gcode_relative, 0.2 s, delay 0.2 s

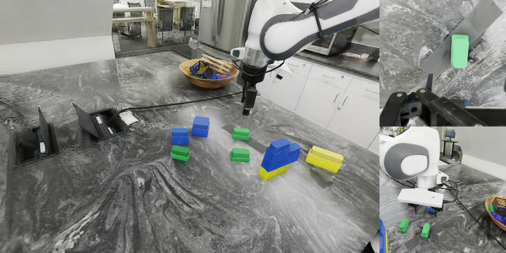R 551 -84 129, 1 0 -100, -41 91 0, 88. Camera 375 574 499, 43 -70 -57, -84 -55 4

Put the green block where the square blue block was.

G91 G1 X0.0 Y-0.1 Z0.5 A0.0 B0.0 C0.0 S88.2
